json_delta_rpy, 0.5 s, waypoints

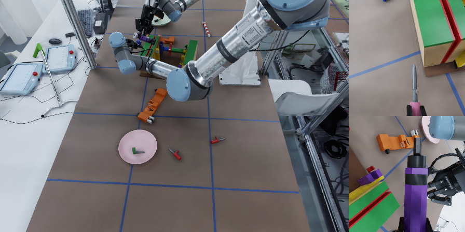R 625 -17 244, 29 63 -72, 58 48 66, 31. L 698 124 119, 4 -37 -93, -94 29 -15, 15. Camera 377 1112 1026, 3 -58 -82, -100 -4 0

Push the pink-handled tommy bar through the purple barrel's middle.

{"right": {"position": {"x": 0.2, "y": 6.0, "z": -0.5}, "rotation": {"roll": -1.4, "pitch": 2.4, "yaw": 0.0}, "grip": 0.00}, "left": {"position": {"x": 8.5, "y": 23.1, "z": 81.7}, "rotation": {"roll": -11.4, "pitch": -19.2, "yaw": -13.7}, "grip": 0.00}}
